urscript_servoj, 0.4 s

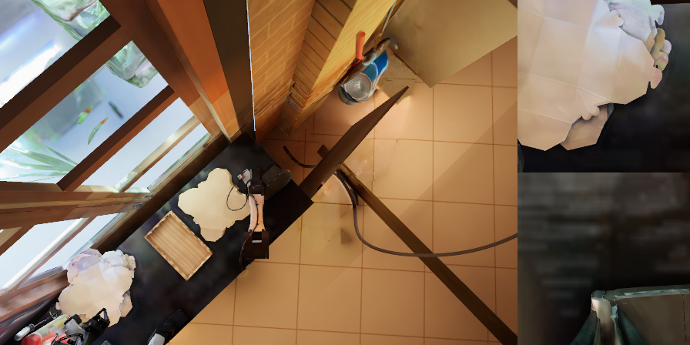R joints -42 95 56 -43 -3 -40, 231 -506 28, 14 -5 -99, -3 -100 4, 9. L joints 12 77 97 -84 7 12, 273 352 293, 44 -2 -90, -2 -100 2, 98. Camera 188 -496 1382, 6 -6 -100, -68 -73 0
servoj([-0.7359, 1.6607, 0.9688, -0.7467, -0.0562, -0.7048]) # right
rq_move(231) # right
servoj([0.2172, 1.3518, 1.6945, -1.4739, 0.1141, 0.2068]) # left
rq_move(0) # left

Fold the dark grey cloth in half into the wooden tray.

servoj([-0.7665, 1.5915, 1.0605, -0.8746, -0.0796, -0.8209]) # right
rq_move(255) # right
